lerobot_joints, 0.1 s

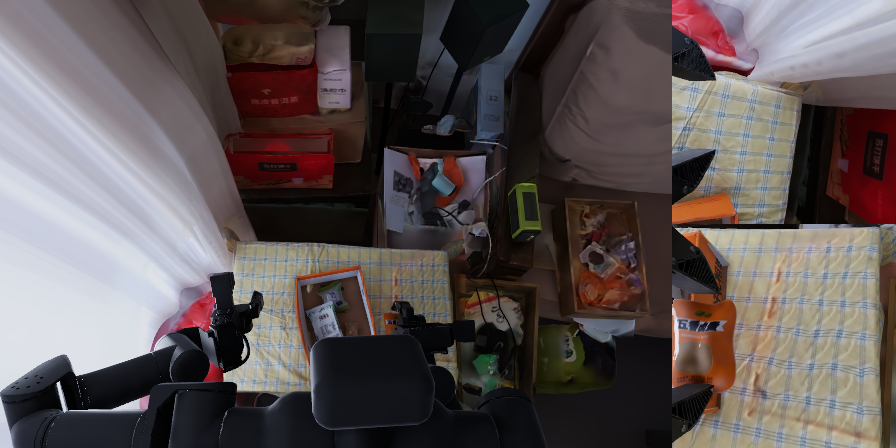R joints 26 -12 25 -134 -90 -22 -83, 249 -118 117, 25 13 -96, -96 -8 -27, 81. L joints 1 78 -51 -136 89 -1 57, 308 269 138, 56 4 -82, 16 -99 6, 64. Camera 36 45 1410, 35 0 -94, 4 -100 1
{"right_j1.pos": 26.2, "right_j2.pos": -11.9, "right_j3.pos": 24.9, "right_j4.pos": -133.8, "right_j5.pos": -89.8, "right_j6.pos": -22.1, "right_j7.pos": -83.2, "right_grip.pos": 75, "left_j1.pos": 0.7, "left_j2.pos": 77.9, "left_j3.pos": -51.4, "left_j4.pos": -136.0, "left_j5.pos": 89.2, "left_j6.pos": -1.5, "left_j7.pos": 57.3, "left_grip.pos": 60}

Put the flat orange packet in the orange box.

{"right_j1.pos": 17.8, "right_j2.pos": -4.5, "right_j3.pos": 32.1, "right_j4.pos": -126.9, "right_j5.pos": -84.3, "right_j6.pos": -22.3, "right_j7.pos": -88.8, "right_grip.pos": 38, "left_j1.pos": 0.7, "left_j2.pos": 77.9, "left_j3.pos": -51.4, "left_j4.pos": -136.0, "left_j5.pos": 89.2, "left_j6.pos": -1.5, "left_j7.pos": 57.3, "left_grip.pos": 60}
